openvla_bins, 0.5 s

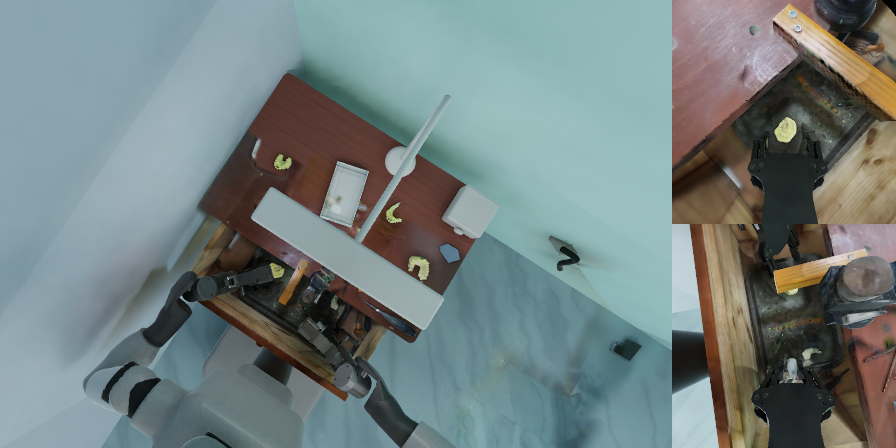R -45 302 1203, -33 -29 90, 67 -74 1, 23. L -210 151 1275, 56 -8 82, 21 98 -5, 62. Camera 1199, 0 -6 -100

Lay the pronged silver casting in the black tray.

119 129 172 127 123 107 0 128 128 128 128 128 128 218
